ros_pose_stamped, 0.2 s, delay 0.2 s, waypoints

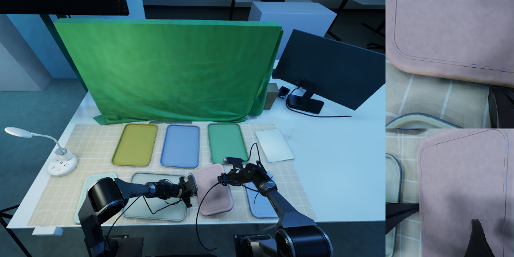R 257 -209 97, 21 31 -93, 9 -95 -30, 46. L 229 -60 14, 20 -60 -77, -96 -30 -2, 0. Camera -43 -36 870, 63 -2 -78, 0 -100 2
right_pose: {position: {x: 0.2568, y: -0.2089, z: 0.0968}, orientation: {x: -0.981, y: -0.027, z: -0.112, w: 0.157}}
right_gripper: {position: 0.0458}
left_pose: {position: {x: 0.2288, y: -0.0605, z: 0.0135}, orientation: {x: 0.756, y: -0.561, z: 0.275, w: 0.194}}
left_gripper: {position: 0.0000}

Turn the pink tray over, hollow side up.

right_pose: {position: {x: 0.2418, y: -0.1792, z: 0.1374}, orientation: {x: -0.981, y: -0.016, z: -0.081, w: 0.177}}
right_gripper: {position: 0.0318}
left_pose: {position: {x: 0.2260, y: -0.0645, z: 0.0174}, orientation: {x: 0.743, y: -0.568, z: 0.285, w: 0.210}}
